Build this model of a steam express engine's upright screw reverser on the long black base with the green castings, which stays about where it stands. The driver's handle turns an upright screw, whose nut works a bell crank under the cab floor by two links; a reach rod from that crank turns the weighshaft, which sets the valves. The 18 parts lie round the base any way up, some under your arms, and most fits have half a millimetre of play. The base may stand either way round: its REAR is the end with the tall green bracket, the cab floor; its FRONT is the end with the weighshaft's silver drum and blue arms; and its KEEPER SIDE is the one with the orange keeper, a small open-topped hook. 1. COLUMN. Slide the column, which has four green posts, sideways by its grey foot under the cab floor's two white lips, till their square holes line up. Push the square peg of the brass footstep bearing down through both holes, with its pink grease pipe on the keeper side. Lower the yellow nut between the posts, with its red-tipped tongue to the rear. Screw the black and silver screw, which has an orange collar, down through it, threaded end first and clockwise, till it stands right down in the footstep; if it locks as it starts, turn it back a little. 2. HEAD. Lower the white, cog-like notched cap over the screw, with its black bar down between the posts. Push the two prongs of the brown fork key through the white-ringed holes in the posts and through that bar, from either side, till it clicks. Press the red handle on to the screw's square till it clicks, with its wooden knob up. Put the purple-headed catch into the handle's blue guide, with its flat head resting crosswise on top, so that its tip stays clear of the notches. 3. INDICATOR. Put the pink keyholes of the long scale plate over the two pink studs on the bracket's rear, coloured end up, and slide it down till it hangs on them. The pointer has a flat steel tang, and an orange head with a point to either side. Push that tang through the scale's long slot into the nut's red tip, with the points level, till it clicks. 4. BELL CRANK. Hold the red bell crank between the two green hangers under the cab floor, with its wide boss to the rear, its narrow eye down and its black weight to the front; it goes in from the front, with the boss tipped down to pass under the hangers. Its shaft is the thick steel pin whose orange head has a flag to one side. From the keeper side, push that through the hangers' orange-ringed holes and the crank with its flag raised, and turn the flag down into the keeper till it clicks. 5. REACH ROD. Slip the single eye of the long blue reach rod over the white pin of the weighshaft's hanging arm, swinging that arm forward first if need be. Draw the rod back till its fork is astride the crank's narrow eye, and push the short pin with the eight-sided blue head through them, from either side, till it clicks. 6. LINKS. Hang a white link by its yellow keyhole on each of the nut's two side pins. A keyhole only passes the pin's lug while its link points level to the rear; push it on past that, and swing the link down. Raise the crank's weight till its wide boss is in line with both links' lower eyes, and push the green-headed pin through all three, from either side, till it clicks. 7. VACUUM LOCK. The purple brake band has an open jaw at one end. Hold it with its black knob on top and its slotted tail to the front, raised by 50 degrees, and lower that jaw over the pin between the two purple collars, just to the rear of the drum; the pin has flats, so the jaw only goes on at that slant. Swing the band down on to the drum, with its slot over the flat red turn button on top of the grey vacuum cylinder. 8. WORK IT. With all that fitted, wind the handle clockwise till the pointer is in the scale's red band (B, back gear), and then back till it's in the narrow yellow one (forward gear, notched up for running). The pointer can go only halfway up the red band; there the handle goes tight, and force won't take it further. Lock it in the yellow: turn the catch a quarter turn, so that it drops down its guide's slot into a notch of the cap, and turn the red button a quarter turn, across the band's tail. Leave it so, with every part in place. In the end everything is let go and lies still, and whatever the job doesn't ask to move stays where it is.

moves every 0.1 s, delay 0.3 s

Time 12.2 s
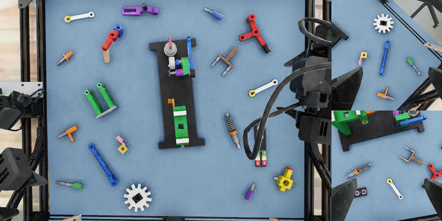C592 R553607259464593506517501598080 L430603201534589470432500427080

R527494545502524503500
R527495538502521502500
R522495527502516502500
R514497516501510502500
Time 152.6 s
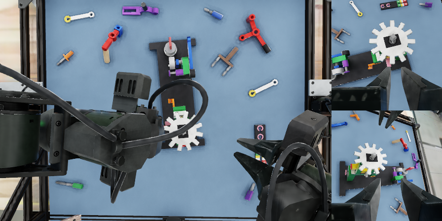C592 R526594231436569534502457590023 L490607235550586491484499401013

R495540537504492481500
R498542539503491481500
R501542540500491481500
R505542541498490482500
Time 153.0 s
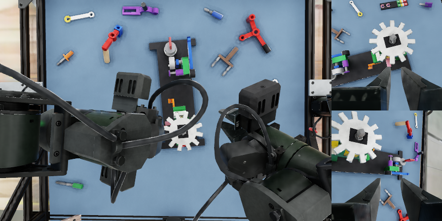C592 R522608244451580535483452586023 L490607235550586491484499401013

R509543541496489483500
R512542540495489484500
R515541538494489485500
R519540536492489488500
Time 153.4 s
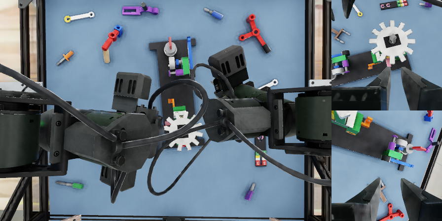C592 R523625260469590530460459582023 L490607235550586491484499401013

R521538533490489490500
R523535530490489492500
R523533526490490494500
R524530522489491496500
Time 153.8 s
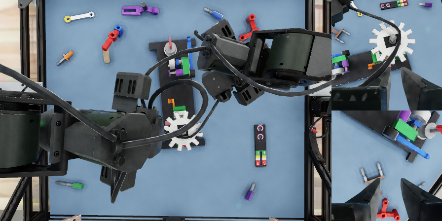C592 R529641276483597518442476578023 L490607235550586491484499401013

R523527519490492498500
R522524516491492500500
R520521513492493501500
R519517511492494502500
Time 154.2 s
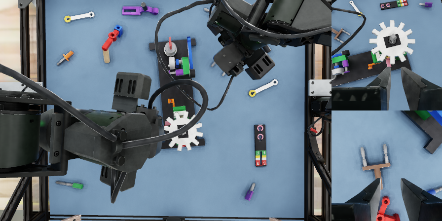C592 R538654286490599501431492572023 L490607235550586491484499401013

R516514509494495502500
R512511506495496502500
R509508504497497501500
R505505501
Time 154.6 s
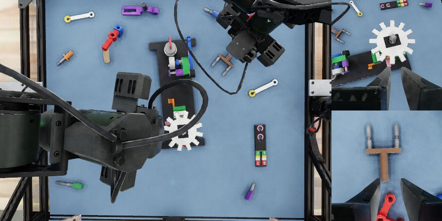C592 R546662292488599489425498566023 L490607235550586491484499401013

R502502500
hold
hold
hold
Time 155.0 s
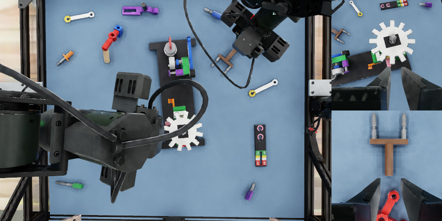C592 R549664293487598485423500563023 L490607235550586491484499401013

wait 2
R499504499
R499507499
R498509498
R498509498
R499506499
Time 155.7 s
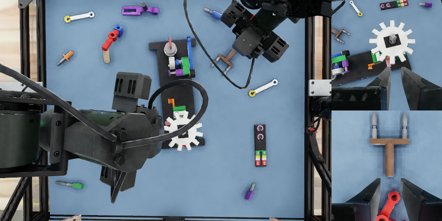C592 R549665293487598485423500563023 L490607235550586491484499401013

R499505499
R499506499
R499507498
R499506499
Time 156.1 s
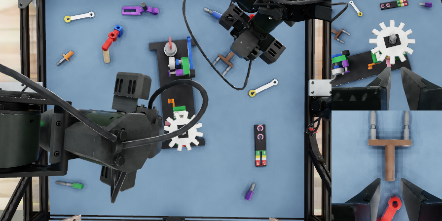C592 R549668293487598485423500563023 L490607235550586491484499401013

R499504499
R500504499
R500504499
R500505499
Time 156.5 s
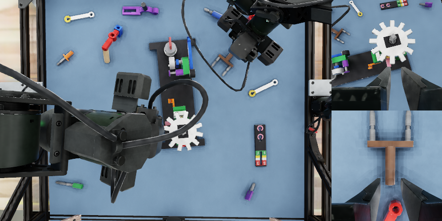C592 R548671292487598485423500563023 L490607235550586491484499401013

R500504500
R500504500
R500504499
R499503499
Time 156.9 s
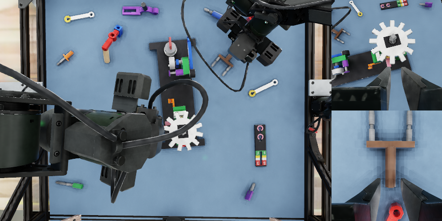C592 R548672292487598485423500563023 L490607235550586491484499401013

R499502499
R500502499
R500502500
R500503500
